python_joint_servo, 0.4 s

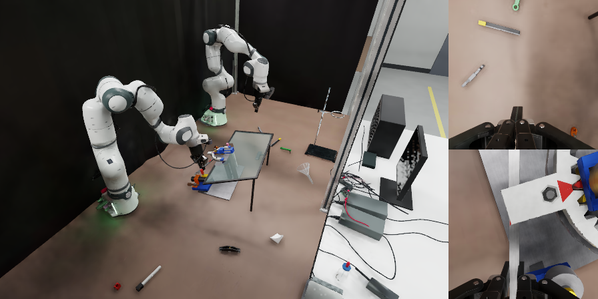R joints 61 3 -3 -148 -32 156 3, 265 -134 109, 25 1 -97, 96 -15 25, 12. L joints -35 -24 14 -143 7 117 -27, 381 401 281, -5 1 -100, 4 -100 -2, 1. Camera 954 -1103 1122, -39 70 -60, 88 48 0
right.servo_j([1.064, 0.052, -0.052, -2.585, -0.553, 2.730, 0.050])
right.gripper.move(0.012)
left.servo_j([-0.611, -0.413, 0.244, -2.494, 0.114, 2.036, -0.479])
left.gripper.move(0.001)

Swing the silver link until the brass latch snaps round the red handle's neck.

right.servo_j([1.055, 0.044, -0.042, -2.588, -0.535, 2.731, 0.030])
right.gripper.move(0.000)
left.gripper.move(0.000)
